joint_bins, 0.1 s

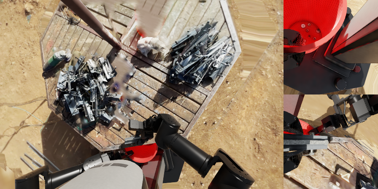R joints 10 -29 43 -101 4 30 58, 68 19 41, -36 71 -61, 86 -1 -51, 38. L joints -7 45 -95 -89 -57 7 -26, -57 124 -96, -21 -32 -93, -46 87 -19, 9. Camera 242 -267 850, 11 22 -97, -22 -94 -25

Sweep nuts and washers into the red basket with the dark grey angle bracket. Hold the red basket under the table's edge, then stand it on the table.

133 126 129 125 129 127 125 0 128 128 128 128 128 128 128 0
